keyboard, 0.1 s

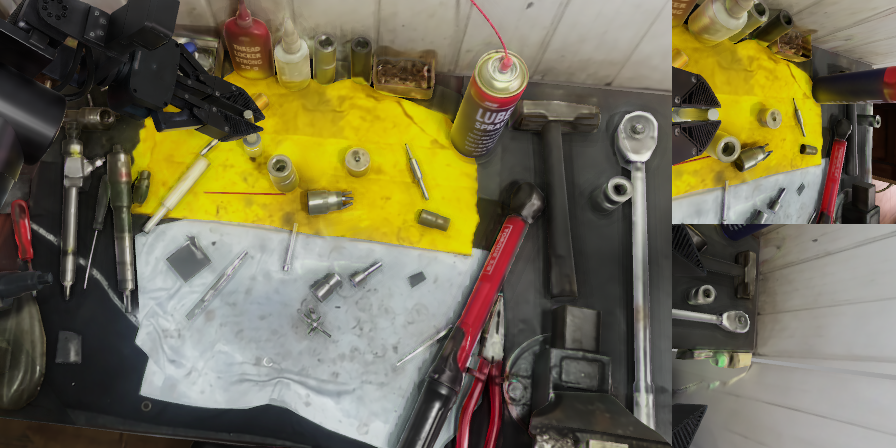R 405 649 197, 5 58 81, 100 -2 -4, 103. L -102 767 363, 74 67 -9, -11 0 -99, 11. Camera 848, 0 95 30, 100 0 0

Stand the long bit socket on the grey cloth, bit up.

L> r5 x11
